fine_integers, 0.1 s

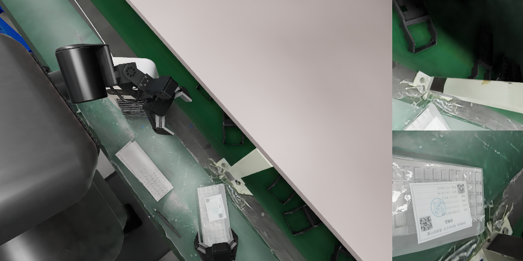R 159 -265 6, 37 61 -70, 85 -53 -1, 99. L 291 55 211, 31 -68 -67, -90 -43 0, 107. Camera 191 -128 841, 17 21 -96, 78 -63 0
15921,-26474,606,-22704,-12572,-9426,9935,29149,5466,21090,21327,-13501,9504,10660

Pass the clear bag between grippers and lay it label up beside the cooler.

16028,-26484,608,-22704,-12579,-9432,8554,29155,5471,21100,21337,-13490,9510,10660
